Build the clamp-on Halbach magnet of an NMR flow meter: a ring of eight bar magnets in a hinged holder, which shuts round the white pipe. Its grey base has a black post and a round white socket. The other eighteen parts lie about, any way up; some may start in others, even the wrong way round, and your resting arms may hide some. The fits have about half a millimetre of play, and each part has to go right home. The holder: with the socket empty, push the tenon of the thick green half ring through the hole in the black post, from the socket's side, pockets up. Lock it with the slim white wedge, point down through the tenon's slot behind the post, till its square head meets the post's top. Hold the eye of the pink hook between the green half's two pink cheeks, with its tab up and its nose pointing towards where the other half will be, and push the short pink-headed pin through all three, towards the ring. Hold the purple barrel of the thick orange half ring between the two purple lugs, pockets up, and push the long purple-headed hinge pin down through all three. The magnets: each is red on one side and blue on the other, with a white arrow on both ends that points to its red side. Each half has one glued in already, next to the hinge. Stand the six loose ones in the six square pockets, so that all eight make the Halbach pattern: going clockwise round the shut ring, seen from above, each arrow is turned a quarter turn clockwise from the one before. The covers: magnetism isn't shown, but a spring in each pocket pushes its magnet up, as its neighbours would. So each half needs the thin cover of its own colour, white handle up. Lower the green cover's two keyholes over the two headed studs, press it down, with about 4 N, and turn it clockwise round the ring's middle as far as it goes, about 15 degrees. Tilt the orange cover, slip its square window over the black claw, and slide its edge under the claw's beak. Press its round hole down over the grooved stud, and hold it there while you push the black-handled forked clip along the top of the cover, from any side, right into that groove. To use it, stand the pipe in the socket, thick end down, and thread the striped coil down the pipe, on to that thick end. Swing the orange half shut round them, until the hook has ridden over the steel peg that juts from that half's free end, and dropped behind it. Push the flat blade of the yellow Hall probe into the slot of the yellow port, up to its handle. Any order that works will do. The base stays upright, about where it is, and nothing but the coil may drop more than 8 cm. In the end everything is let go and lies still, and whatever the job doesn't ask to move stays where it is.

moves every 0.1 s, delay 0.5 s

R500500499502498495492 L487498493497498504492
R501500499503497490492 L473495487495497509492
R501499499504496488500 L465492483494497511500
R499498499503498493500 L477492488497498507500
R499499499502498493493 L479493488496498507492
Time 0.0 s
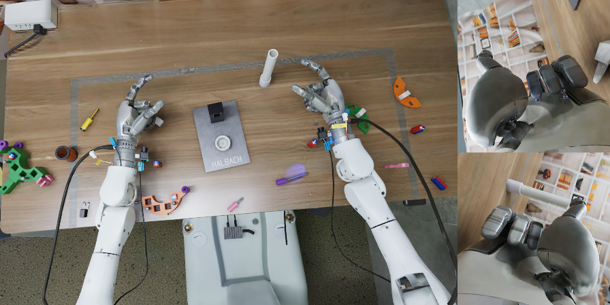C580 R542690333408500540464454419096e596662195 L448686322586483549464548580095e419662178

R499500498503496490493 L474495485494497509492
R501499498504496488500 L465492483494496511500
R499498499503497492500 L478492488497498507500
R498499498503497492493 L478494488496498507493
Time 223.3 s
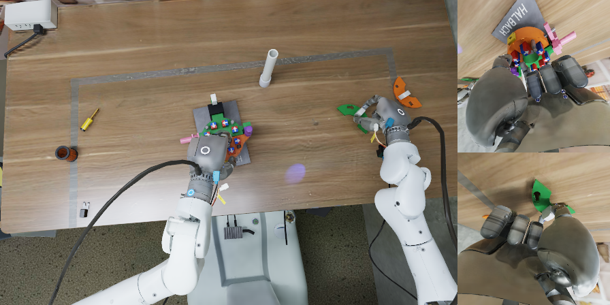C580 R595714316481596520429501430024e606660183 L494691283524596514473493596023e413657182

R466481502503489504490 L465490487504494492500
R479486502502493502490 L474492492503496495500
R478487503502493502490 L473496491502495497500
R470487502502491502490 L470498489502493496500
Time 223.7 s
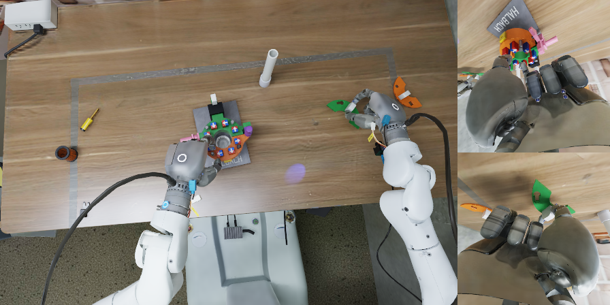C580 R584706317472593522438500421024e608659182 L484685279533592519467492594025e405653170

R464485502502489502490 L464499485502491495500
R475489501502492501490 L475500489501494497500
R475490502502492500490 L475503489501493498500
R469490501501490500490 L472504488501490497500
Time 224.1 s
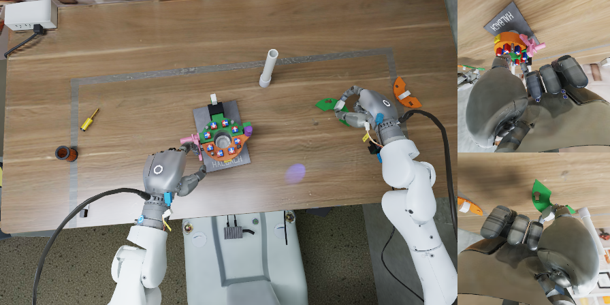C580 R575701317466592521447500415024e608658182 L475682276540589524462492592027e400649158

R461488501501488501490 L466508484500488497500
R474492501501492501490 L477506488500492498500
R475493501501492500490e502495512 L478507488500492499500
R470493501501490499490e501494516 L474508487500490499500
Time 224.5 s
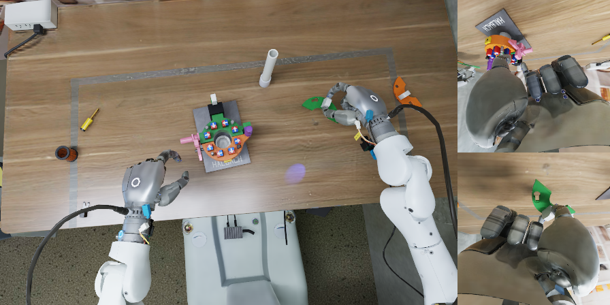C580 R564697318462590519457500410024e608658185 L464682272541586530453492588027e399646145

R462489501502488499490 L468512484499488498500
R473493500501492500490 L478509488499492499500
R474494501500492500490 L478510488499491500500e506497487
R469493501500490500490 L473511487499489500500
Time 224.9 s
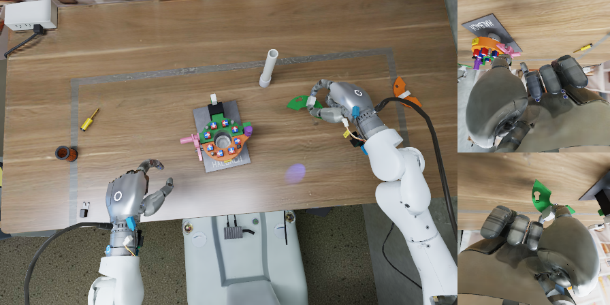C580 R551694318459590514470501405024e608657190 L452683267539584537441492580027e403645134

R461489501501488500490 L470514484498487499500
R474492501501492500490 L480510489499491499500
R474493500501492499490 L480510489499491499500
R469493499501490499490 L473511487499489500500
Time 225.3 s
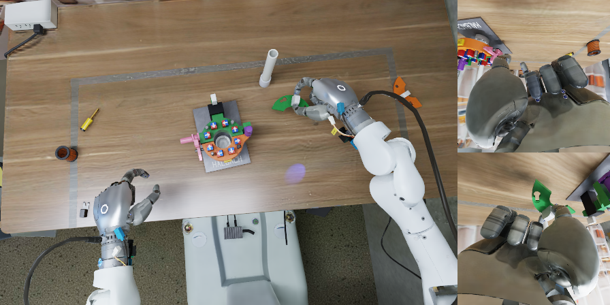C580 R540692318458590509483502402024e607656195 L442687263535584542431493572027e406644126

R461490499501487499490 L468515484498487500500
R475494500501492499490 L479511488499492500500
R475494499501492499490 L479510489499492500500
R469494496501490498490 L473512487499489500500
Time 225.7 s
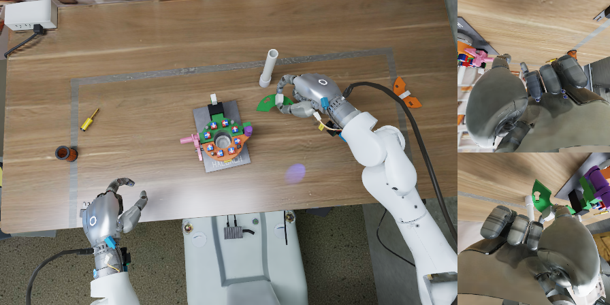C580 R528689318457590504495502400024e604655202 L433690259530584545421495562027e410644122

R462491495502488498490 L468515484498487500500
R474493497502492499490 L479511488499491500500
R476495494501492498490 L479510489499491500500
R472496489501490496490 L474512486499489499500
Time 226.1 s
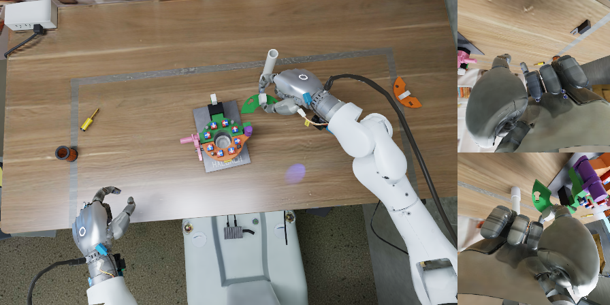C580 R518686318458591500507503400024e601654208 L424693255524585548415495552027e414645118

R464493486502487495490 L468515484498487499500
R476495491502492497490 L478510489499491500500
R479497487503493496490 L478510490499491500500
R477500480503491494490 L473511487499488500500
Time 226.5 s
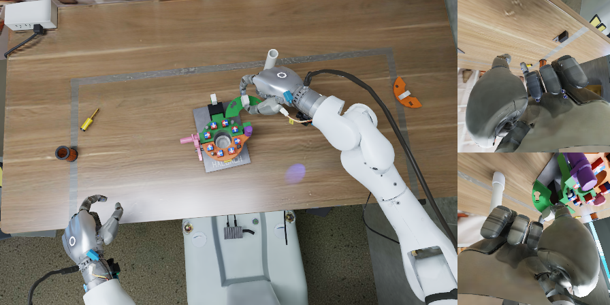C580 R505684316460592495521504402024e597652215 L414697250517585550408496538027e419647115

R471497476503489494490 L469513485499487500500
R480497485502493496490 L480509490500492500500
R490502493501497498490 L483508492499493500500
R496506497501498499490 L484507492499493500500
